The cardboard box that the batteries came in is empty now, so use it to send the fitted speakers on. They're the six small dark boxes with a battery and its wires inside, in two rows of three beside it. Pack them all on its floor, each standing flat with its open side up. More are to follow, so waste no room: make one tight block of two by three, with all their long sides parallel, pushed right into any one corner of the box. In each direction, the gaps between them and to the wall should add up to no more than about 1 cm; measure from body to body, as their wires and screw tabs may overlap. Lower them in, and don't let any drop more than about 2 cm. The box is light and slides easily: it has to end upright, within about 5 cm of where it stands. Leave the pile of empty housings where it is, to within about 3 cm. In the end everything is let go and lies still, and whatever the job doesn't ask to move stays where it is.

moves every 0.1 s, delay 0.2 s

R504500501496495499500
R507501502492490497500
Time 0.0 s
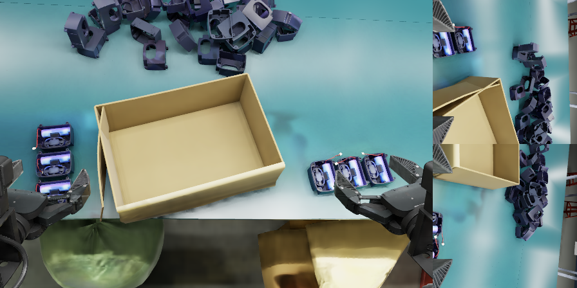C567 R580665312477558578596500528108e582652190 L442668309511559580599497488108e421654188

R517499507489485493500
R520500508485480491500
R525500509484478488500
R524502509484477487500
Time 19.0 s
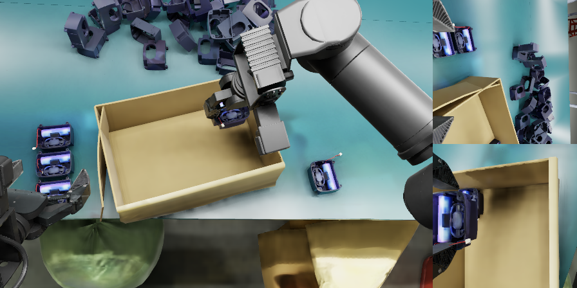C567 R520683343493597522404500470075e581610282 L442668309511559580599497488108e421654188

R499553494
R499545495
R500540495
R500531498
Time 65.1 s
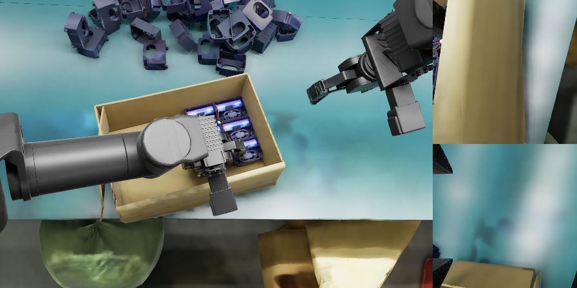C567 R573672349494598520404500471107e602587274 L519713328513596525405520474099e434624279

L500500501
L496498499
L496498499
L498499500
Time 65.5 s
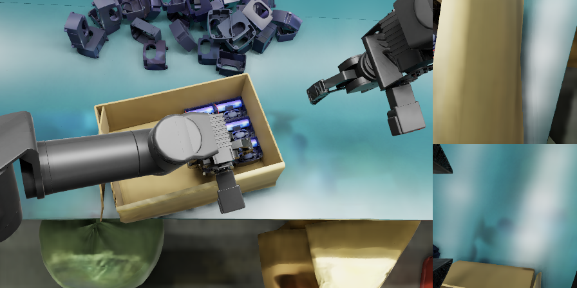C567 R573672349494598520404500471107e602587274 L519713328513596525405520475100e437624279

hold
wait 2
L498489498
L497479495
L497460498500499501500
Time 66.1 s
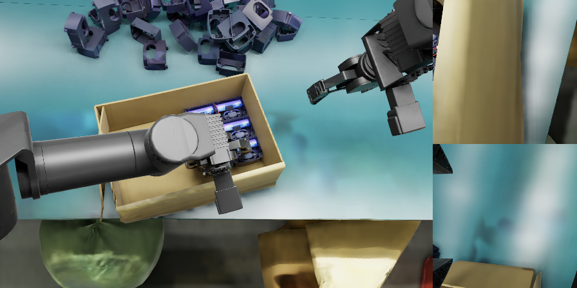C567 R573672349494598520404500471107e602587274 L518711328513596525405519474100e435622280

L497446502499499504500
L500437514499499506505
L502437521498498508505
L502444522499498508506
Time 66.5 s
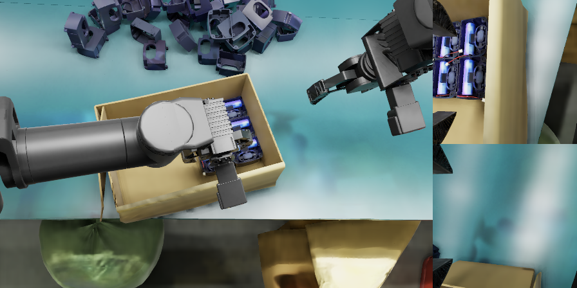C567 R573672349494598520404500471107e602587274 L516693328506597522405512472100e434616282

L501452520499498507500
L500467514499499506500
L501476511500499504500
L501489505
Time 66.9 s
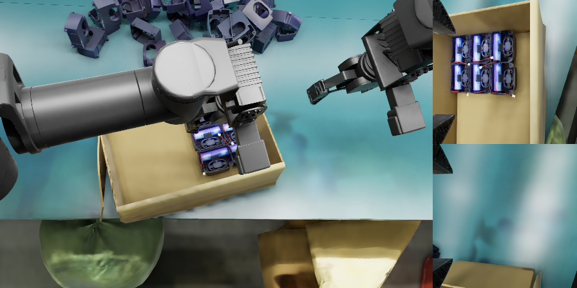C567 R573672349494598520404500471107e602587274 L516674335495598520405501470106e440606287

L501496502
hold
hold
hold
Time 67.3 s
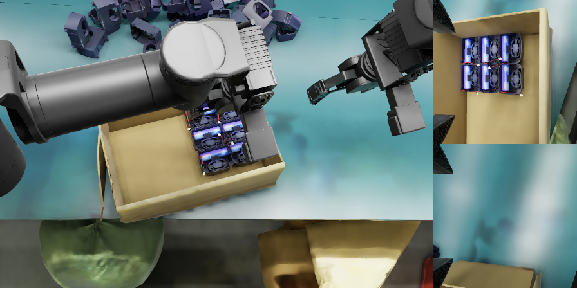C567 R573672349494598520404500471107e602587274 L516671337493598520405500469106e443603287

hold
hold
hold
hold
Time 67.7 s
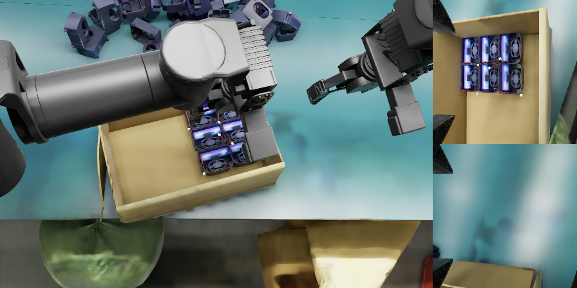C567 R573672349494598520404500471107e602587274 L516671336493598520405500469106e443603287

hold
hold
hold
hold
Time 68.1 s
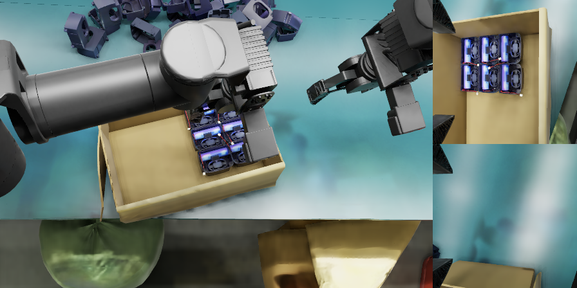C567 R573672349494598520404500471107e602587274 L516671336493598520405500469106e443603287

hold
hold
hold
hold
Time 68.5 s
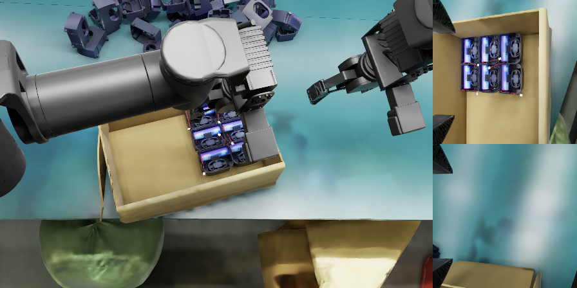C567 R573672349494598520404500471107e602587274 L516671336493598520405500469106e443603287

done
